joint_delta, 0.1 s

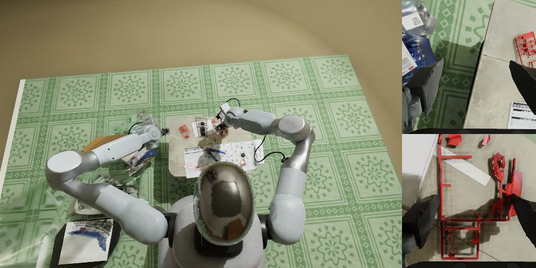R joints 31 73 -101 71 121 -33 13, 583 -62 9, 23 16 -96, 56 -83 -1, 73. L joints -50 -27 104 -113 -144 6 -47, 486 294 132, 41 2 -91, 27 -96 10, 68. Camera -6 44 1340, 37 2 -93, 2 -100 -1

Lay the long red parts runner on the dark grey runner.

R500500499500500500501480 L500500500500500500500501
